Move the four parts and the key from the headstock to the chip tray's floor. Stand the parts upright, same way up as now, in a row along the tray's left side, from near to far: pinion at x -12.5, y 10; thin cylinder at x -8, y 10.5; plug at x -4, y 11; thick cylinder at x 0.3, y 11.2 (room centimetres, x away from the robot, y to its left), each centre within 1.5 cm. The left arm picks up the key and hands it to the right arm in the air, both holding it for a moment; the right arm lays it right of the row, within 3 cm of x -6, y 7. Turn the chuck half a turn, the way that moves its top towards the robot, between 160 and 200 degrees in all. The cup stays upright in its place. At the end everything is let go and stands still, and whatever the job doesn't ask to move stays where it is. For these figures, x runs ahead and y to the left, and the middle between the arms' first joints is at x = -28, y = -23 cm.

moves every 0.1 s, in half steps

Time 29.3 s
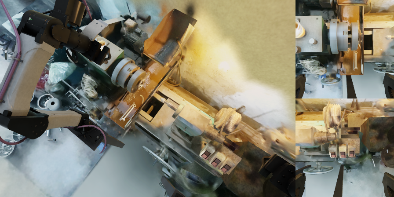C569 R606627244528588537580500440089 L461628348528589537580499440090

L493508529509494496472
L484516561521486493472
L458546591527472491485
L438560611533462490500
L421574620535454490500
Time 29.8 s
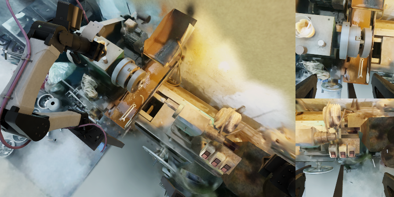C569 R606627244528588537580500440089 L454640359523586545588501453062

L417574626537452491500
L411576629537450491500
L410576631537448491500
L408584628534450492500
L410590621530450494500
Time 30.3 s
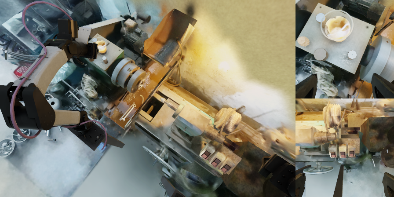C569 R606627244528588537580500440089 L436664378509580559599501484062

L417582602526456495500
L428574587522460495500
L444554563516470497500
L458542544510478498500
L473522524506488500500
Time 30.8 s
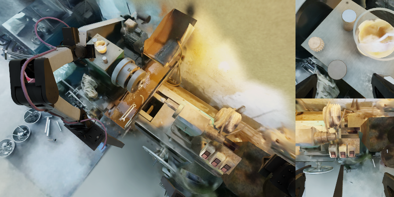C569 R606627244528588537580500440089 L426680388499578562600500503062

L485510511504492500500
L491504504
L492504501
L492504501
L492504501
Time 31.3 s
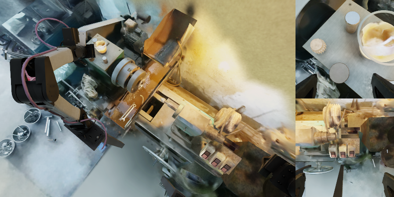C569 R606627244528588537580500440089 L424681390497577563600500505062

L494504500
L493504499
L494502500
L496502500
hold
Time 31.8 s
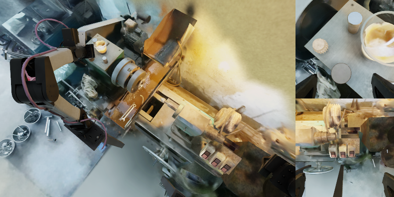C569 R606627244528588537580500440089 L424681390496577564600500506062

hold
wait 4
L496518510504502500500
L490534522509502501500
L489548520506502500500
L494548518
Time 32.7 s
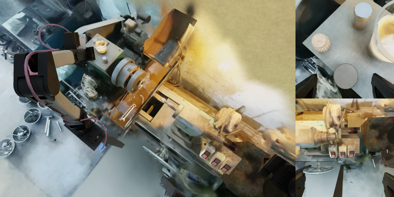C569 R606627244528588537580500440089 L421689390495577563600500508062

L501532517506504500500
L503526518506506500500
L504524514504506500500
L506528508
L508520503500506500500
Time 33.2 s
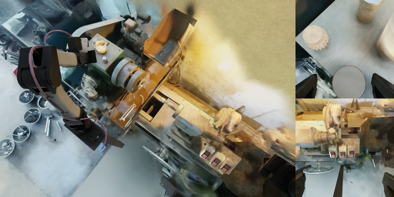C569 R606627244528588537580500440089 L421697391495578563600500508062

L507510501
L507498506
L507496506
L508496503
L508498503
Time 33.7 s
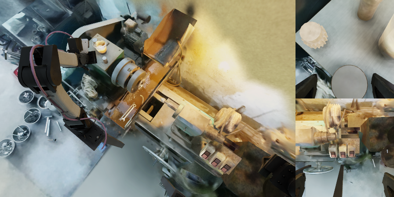C569 R606627244528588537580500440089 L421697391495577563600500508062

L508498503
L507498501
L507498501
L507498501
L505498502
L503498501
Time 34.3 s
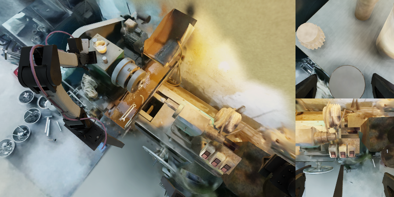C569 R606627244528588537580500440089 L421697391496577563600500506062

hold
hold
L501498502500500500460
L501498502500498500460
L501498502500498500460
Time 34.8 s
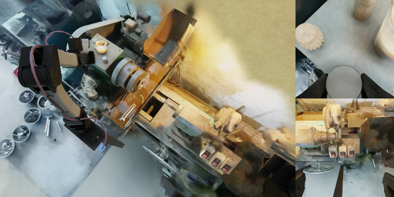C569 R606627244528588537580500440089 L422697391497577563600500505036

L498498501500498500464
L496498502500498500464
L498500501500498500464
L500486489494498500490
L500472480488498498490
L510444467491496499490
L520416461500496500490
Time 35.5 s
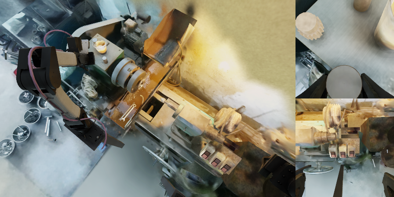C569 R606627244528588537580500440089 L422696387497581558600500506036

L546420439512498502490
L569442417518500501490
L584486384511500500490
L584508375508496499490
L582506391517494495490
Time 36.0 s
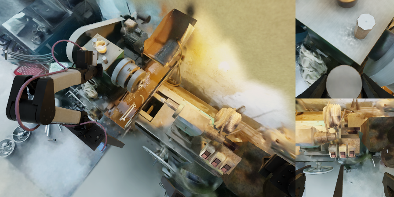C569 R606627244528588537580500440089 L439692364500580559600500500037

L584500406527490491490
L593510433534492483490
L604520454539494475490
L593540478536494472490
L581552496533492471490
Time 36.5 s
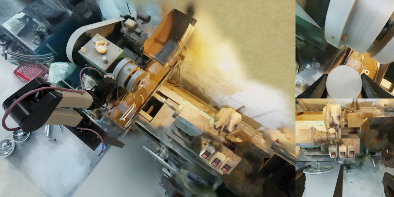C569 R606627244528588537580500440089 L459707342509578561599498488037

L561556511530490472490
L556554520530488474490
L552562519529490475490
L550576516526490478490
L542586513522492484490
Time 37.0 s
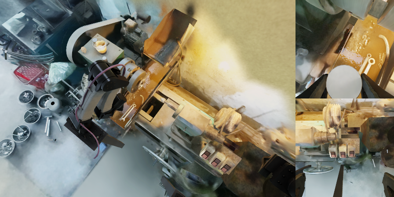C569 R606627244528588537580500440089 L462733334507580559599501487037

L534590509517494489490
L522566510516494491490
L508550508512494497490
L502518510513494499490
L499500513511494500490
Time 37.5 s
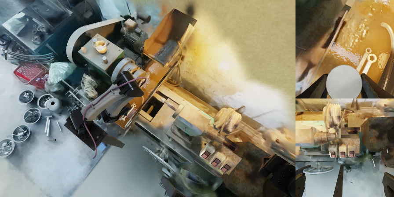C569 R606627244528588537580500440089 L466748333509580560599498486037

L495488513512494502490
L492488512510494502490
L492488512510494502490
L492488512510494502490
L493488509510496502490
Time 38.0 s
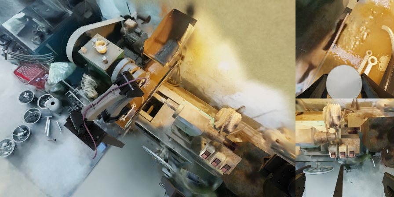C569 R606627244528588537580500440089 L466748334508578562599499488037

L496492506507498501490
L497494503
L496498502
L495500498
L494500496
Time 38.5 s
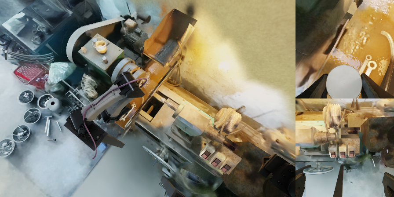C569 R606627244528588537580500440089 L466747335508576564599499489037

L494502496
L494502496
L497502497
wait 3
L505524511498504501490
L510548524498508501490
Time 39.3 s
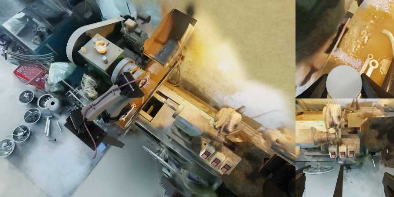C569 R606627244528588537580500440089 L465748335507577564599501488037

L513572536498508501490
L516580543497506497490
L519570540498506496490
L519560535498504494490
L521544528500506494490
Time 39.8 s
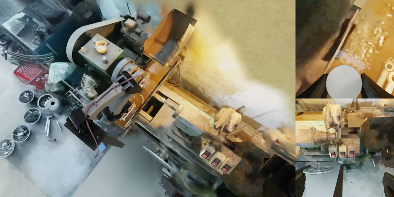C569 R606627244528588537580500440089 L464763342505577564599503489037

L519536525500504494490
L517528521500504494490
L518526523500502494490
L518518516500502494490
L515512511498504494490
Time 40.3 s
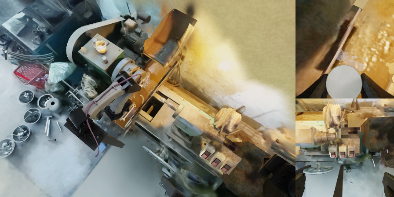C569 R606627244528588537580500440089 L465767345505576565599502490037

L512506503498504494490
L512506503498504494490
L512506503498504494490
L515504505498504494490
L513502505
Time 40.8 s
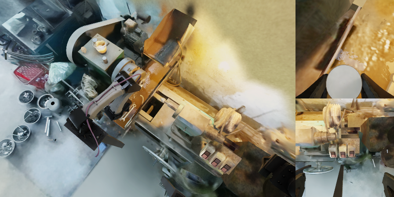C569 R606627244528588537580500440089 L465768345506577564599501489037

L512502503
L510502502
L506502500
hold
hold
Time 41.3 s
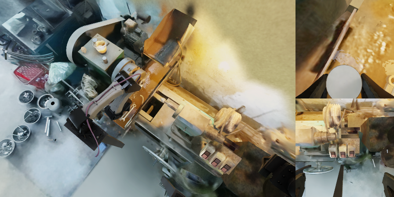C569 R606627244528588537580500440089 L466768346508576564599500488037

hold
L501502497498500501514
L501502497498500501507
L499502498498500501506
L497500497
L495500498
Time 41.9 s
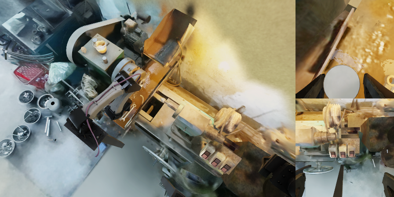C569 R606627244528588537580500440089 L467768346509577564599499488043

L496500500
hold
L499480492502496499500
L499462483504492498500
L495436467502490499500
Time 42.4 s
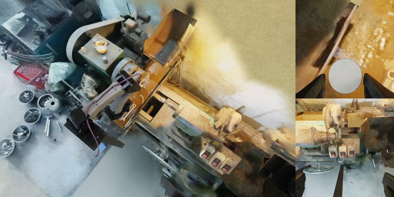C569 R606627244528588537580500440089 L466766343507578562599500489043

L494420461503492501500
L483392451500496506500
L472374444498500510500
L461360458494506516500
L455360476490512517500
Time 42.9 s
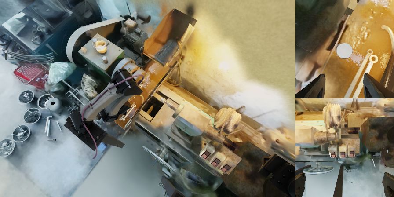C569 R606627244528588537580500440089 L465741333507580560599502485043

L454378489488518518500
L449400487481524521500
L449430476474532522500
L451446466469536524500
L462452462465546521500
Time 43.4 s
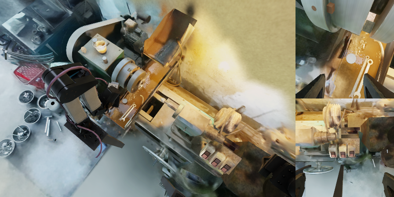C569 R606627244528588537580500440089 L459717337512580559597502478043

L474452459464554517500
L479428485473564507500
L484408509480574500500
L466400549488574497500
L459400574494576496500
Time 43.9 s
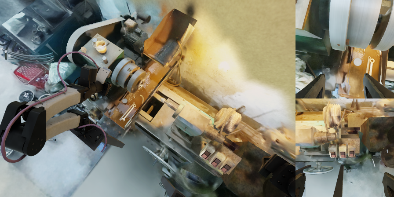C569 R606627244528588537580500440089 L450693348526581552589502453043

L443422587494572496500
L438442589493568494500
L433450589492566492500
L433452593492564490500
L435454599493562490500
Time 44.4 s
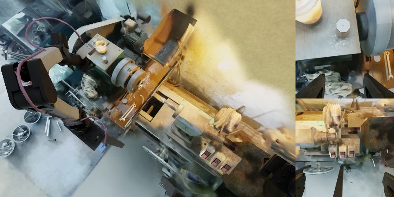C569 R606627244528588537580500440089 L430682373538585537571499430043

L440460599495562487500
L454472596494560485500
L465484593494556481500
L485500587494552481500
L499512579494548481500
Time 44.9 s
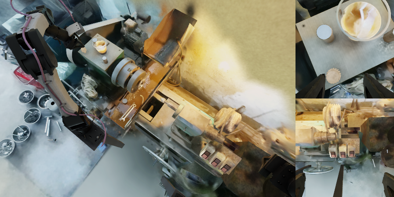C569 R606627244528588537580500440089 L415678401548584525546500411043

L520530563493544483500
L537544552494540485500
L548546532492532486500
L555542522495526487500
L547526508495516487500
